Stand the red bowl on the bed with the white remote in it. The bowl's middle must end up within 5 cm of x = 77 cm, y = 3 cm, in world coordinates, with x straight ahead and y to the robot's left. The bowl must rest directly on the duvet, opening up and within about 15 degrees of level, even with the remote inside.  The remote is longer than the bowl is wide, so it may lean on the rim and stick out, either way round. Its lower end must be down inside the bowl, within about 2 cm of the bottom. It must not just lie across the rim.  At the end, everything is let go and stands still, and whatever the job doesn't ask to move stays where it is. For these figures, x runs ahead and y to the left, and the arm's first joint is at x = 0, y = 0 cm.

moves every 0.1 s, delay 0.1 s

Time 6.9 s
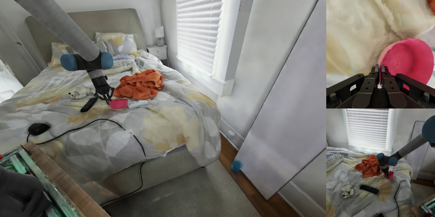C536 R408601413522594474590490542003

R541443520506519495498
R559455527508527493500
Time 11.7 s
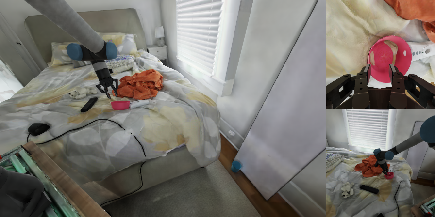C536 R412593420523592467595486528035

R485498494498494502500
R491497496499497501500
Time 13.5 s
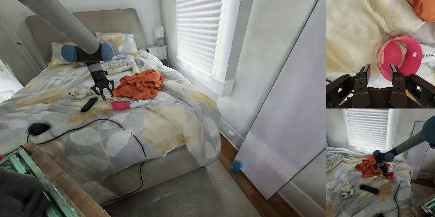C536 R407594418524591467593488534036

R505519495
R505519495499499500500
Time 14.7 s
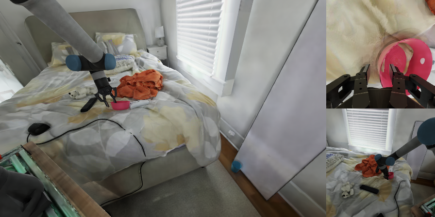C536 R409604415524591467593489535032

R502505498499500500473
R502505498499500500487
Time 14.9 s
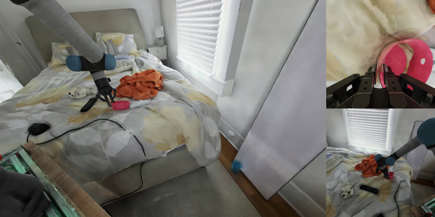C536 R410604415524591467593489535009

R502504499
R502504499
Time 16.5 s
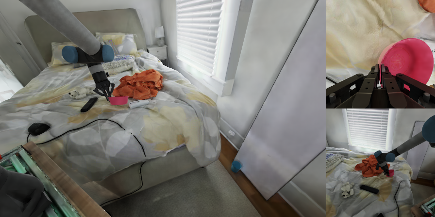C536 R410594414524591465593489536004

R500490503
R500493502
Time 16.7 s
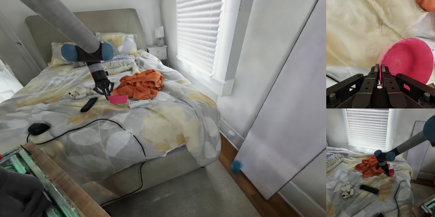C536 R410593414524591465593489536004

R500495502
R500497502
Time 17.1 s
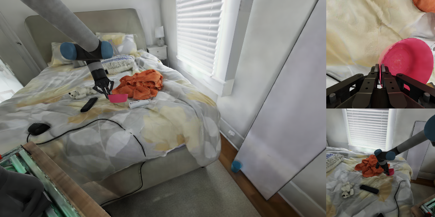C536 R410591415524591466593489536004

hold
hold
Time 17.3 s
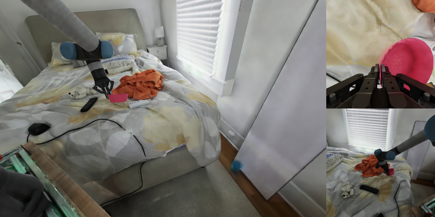C536 R410591415524591466593489536004

hold
R504498501
R508495503
R520486508501501500496
R532478513
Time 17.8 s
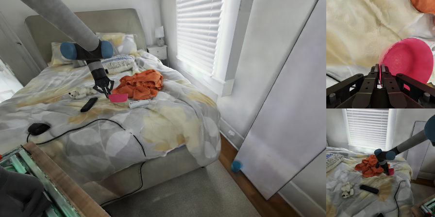C536 R410590415524591466593489536004

R552475521504510497496
R568475528506517495496
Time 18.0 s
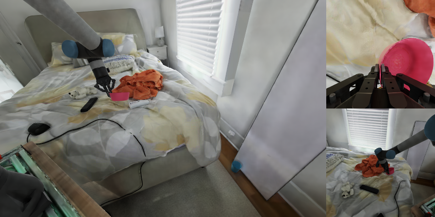C536 R414588417524591467593489535004

R582482533510529492496
R592489537512537490496
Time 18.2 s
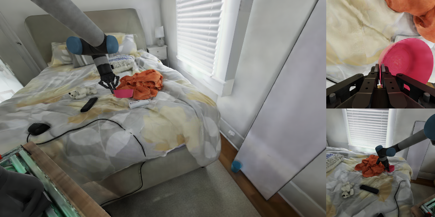C536 R421585420523592468595486529004

R597497538514544488496
R600502539515547487496
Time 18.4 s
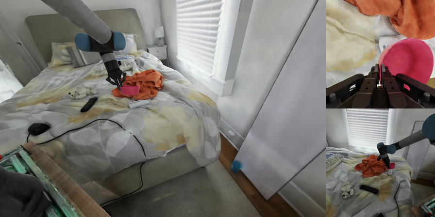C536 R431583425522593469597481514004

R601505539516549487496
R602507540516550487496
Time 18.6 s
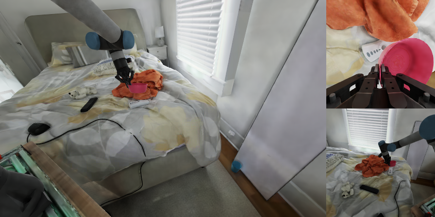C536 R443582430521593471597476493004

R601508540516550487496
R600509540516550487496
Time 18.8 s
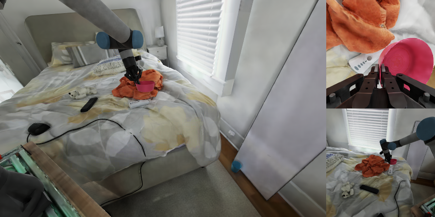C536 R455583435521594474592472472004

R591518535515545488496
R581528531513541490496
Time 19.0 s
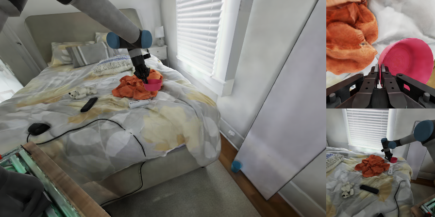C536 R467583441521595476582470451004

R562543523510531492496
R545555516507522495496
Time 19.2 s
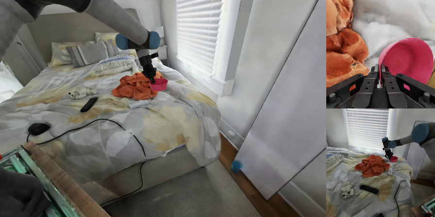C536 R475584444521595478573469439004

R528557509504514497496
R516556504502508499496
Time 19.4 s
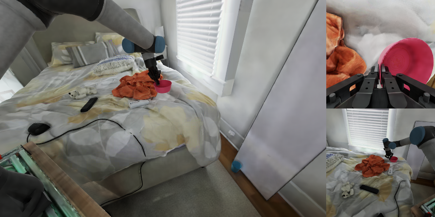C536 R483591447522595479562470428004

R508547501501504499496
R504538499
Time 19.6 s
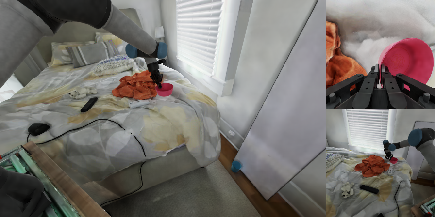C536 R486597448522595480559471425004

R502527498
R502518498
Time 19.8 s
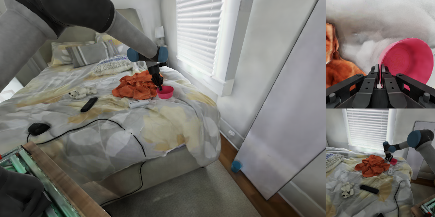C536 R486601449522596480559471424004

R501513497
R501509496
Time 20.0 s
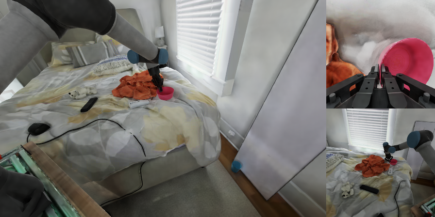C536 R486603449522596481558471424004

R501508496
R501507496
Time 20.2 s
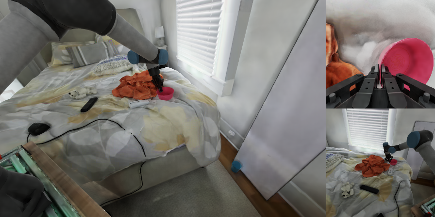C536 R486604449522596481558471424004

R500506497
R500505497
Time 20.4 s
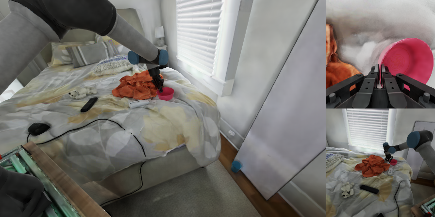C536 R486604449522596480558471424004

R500503498
hold
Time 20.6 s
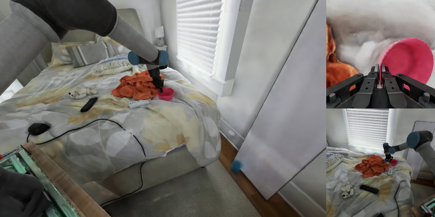C536 R487605448522595480558471424004

hold
hold
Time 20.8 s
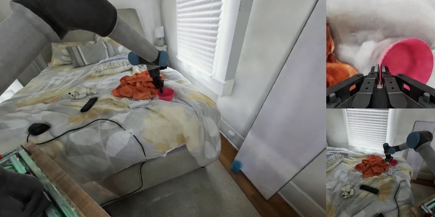C536 R487606448522595480558470424004

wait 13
R500500501
R500501501
R500502501
R500503501
R500504501
R500505501499500500496
R500506500
R499507500
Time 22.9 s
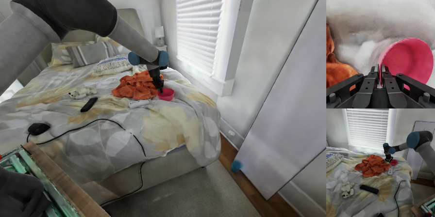C536 R487606448522595480558470424004

R499508500
R499508499
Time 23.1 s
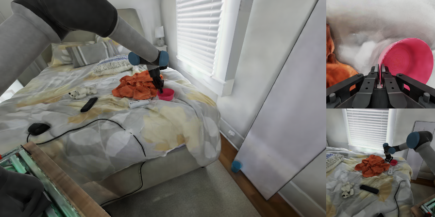C536 R487606448522595479558470424004

R499508499
R499509499
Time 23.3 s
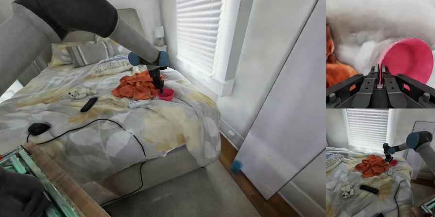C536 R487606448522595479558470424004

R499509499
R500509500
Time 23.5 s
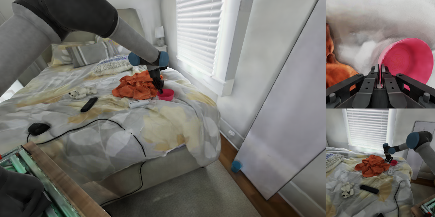C536 R487606448522595479558470425004

R500509500499501501496
R500509500
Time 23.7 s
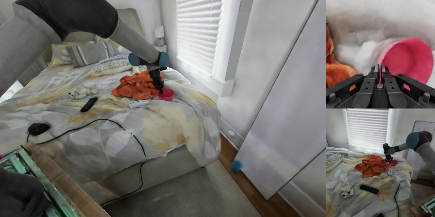C536 R487607448522595479558470425004

R500509500
R499509499
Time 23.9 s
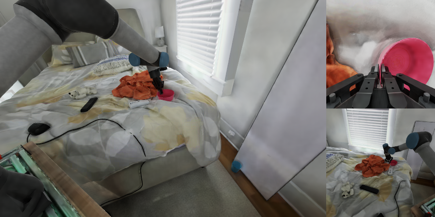C536 R487607448521595479558470424004

R500500500500500500496
hold
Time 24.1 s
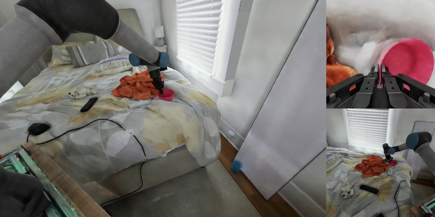C536 R487608448521595479558470424004

hold
hold
R500500500500500500520
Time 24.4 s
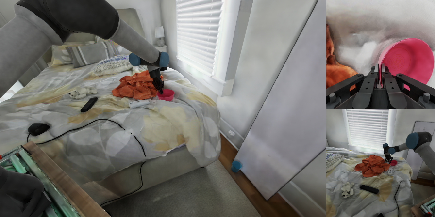C536 R487608448521595479558470424004

R500500500500500500520
R500500500500500500520
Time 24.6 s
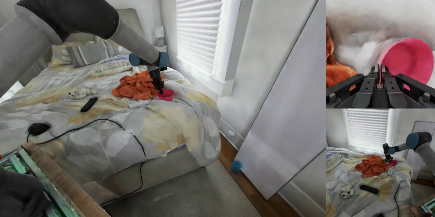C536 R487607448521595479558470424004

R500500500500500500520
R500500500500500500514
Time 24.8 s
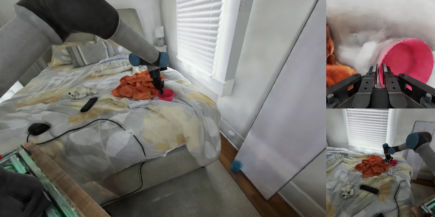C536 R487607448521595479558470424010

hold
hold
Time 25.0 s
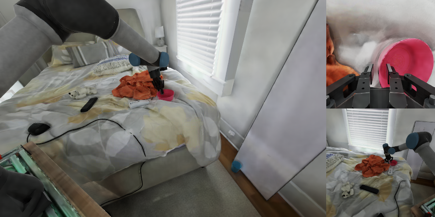C536 R487607448521595479558470424024

R499495501
R498489503
R493472506
R489457509
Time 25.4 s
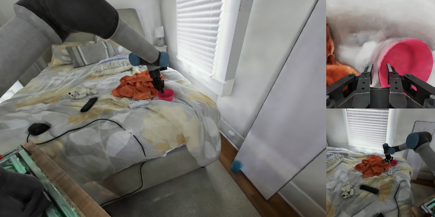C536 R486607448521595479558470424024

R479448505502502501506
R470444500504504502506
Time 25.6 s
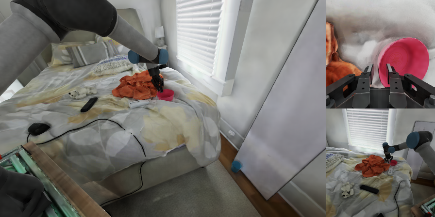C536 R486604449521595478558470424024

R453453483507509505518
R439464468510513507518
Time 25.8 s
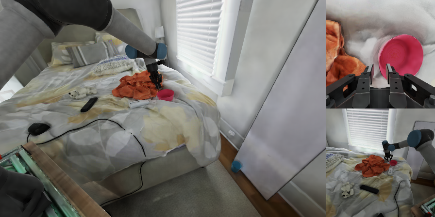C536 R482596449520596479557471423026

R426475454513516510527
R417482444515518511525
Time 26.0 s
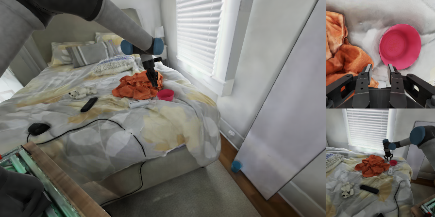C536 R476591446517597482554476419033

R417489442515519511529
R419493442515518511523
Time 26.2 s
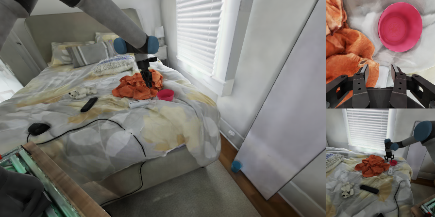C536 R466589440511599487549483414046

R431509451512515509521
R444522460510512507515
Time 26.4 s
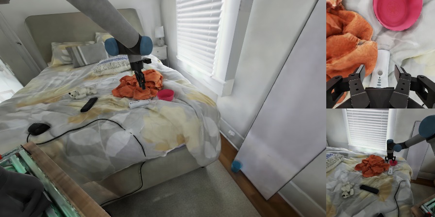C536 R456588433506600493543491410058

R461536473507508505509
R475545483505505503505
